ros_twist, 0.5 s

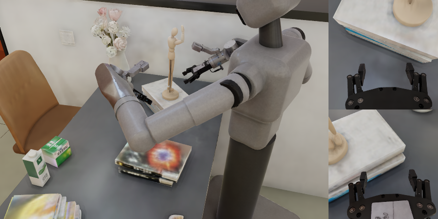R 423 -159 111, 64 55 -53, 65 -76 0, 70. L 460 117 113, 4 -66 -75, -100 -3 -2, 70. Camera -317 921 892, 50 -62 -60, -78 -63 0

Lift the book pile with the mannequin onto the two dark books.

right_twist: {linear: {x: -0.009, y: 0.002, z: -0.012}, angular: {x: -0.01, y: 0.01, z: 0.02}}
right_gripper: {position: 0.070}
left_twist: {linear: {x: 0.006, y: -0.025, z: -0.010}, angular: {x: 0.03, y: 0.02, z: -0.14}}
left_gripper: {position: 0.070}
